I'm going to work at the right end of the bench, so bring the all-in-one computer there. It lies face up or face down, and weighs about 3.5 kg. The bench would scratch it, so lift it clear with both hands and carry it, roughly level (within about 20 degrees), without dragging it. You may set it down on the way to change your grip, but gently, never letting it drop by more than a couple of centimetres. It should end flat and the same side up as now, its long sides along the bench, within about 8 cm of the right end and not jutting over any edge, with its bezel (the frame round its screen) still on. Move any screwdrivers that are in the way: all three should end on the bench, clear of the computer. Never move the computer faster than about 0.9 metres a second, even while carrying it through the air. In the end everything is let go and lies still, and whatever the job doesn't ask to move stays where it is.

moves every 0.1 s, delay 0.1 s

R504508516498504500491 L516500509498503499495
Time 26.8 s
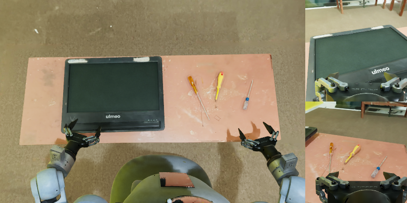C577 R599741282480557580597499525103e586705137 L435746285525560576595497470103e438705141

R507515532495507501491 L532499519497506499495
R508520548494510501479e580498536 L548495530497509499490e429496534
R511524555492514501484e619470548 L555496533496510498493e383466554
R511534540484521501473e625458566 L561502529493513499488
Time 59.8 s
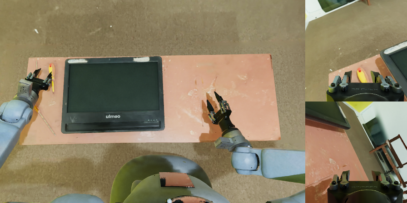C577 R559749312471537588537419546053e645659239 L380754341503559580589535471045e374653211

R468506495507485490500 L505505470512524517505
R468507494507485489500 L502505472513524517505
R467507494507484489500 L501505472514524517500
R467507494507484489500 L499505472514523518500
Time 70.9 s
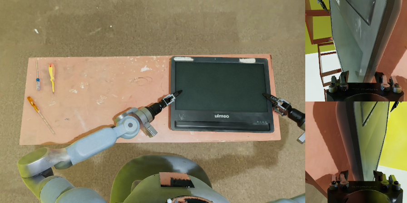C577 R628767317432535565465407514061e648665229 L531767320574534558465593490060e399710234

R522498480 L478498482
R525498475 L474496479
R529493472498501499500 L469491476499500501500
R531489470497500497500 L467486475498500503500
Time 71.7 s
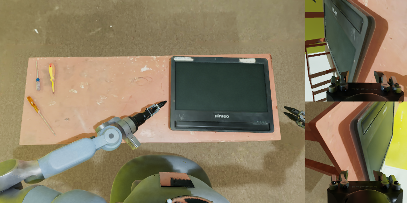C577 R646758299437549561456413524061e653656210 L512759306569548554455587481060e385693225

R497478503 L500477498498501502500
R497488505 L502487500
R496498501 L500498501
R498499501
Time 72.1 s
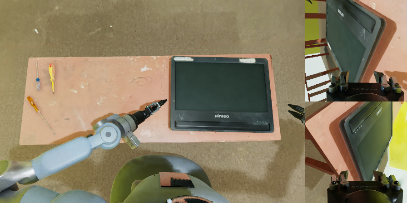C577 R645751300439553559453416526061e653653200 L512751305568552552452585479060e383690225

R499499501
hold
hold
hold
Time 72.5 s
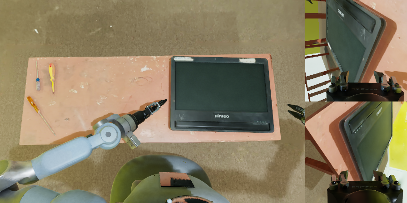C577 R645751300439553559453416526061e653653200 L512751305568552553452585479060e383690225

hold
hold
hold
hold
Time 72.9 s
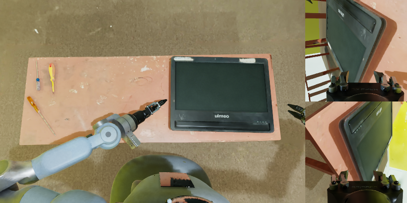C577 R645751300439552559453416526061e653653200 L512751305568551553452585479060e383690225

hold
hold
hold
hold
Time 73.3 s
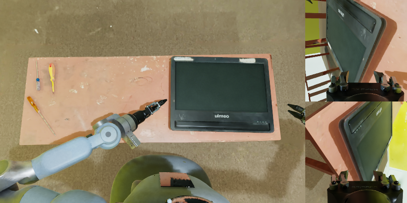C577 R645751300438552559453416526061e653653200 L512751306568551553452585479060e383690225

done
